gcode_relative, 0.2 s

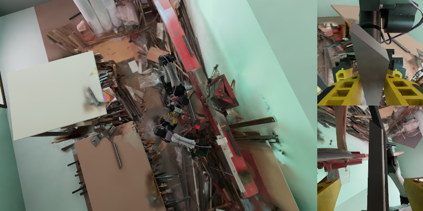R -122 -17 126, 44 72 -54, -73 64 25, 87. L -101 -16 208, -68 -64 -36, -73 62 28, 27. Camera -248 -97 1397, 7 17 -98, 93 -36 0

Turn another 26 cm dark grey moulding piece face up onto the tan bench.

T1 G91 G1 X3.5 Y4.3 Z-0.2 A0.1 B0.1 C0.1 S85.6
T2 G91 G1 X0.0 Y0.0 Z-0.1 A0.0 B0.0 C0.0 S0.0
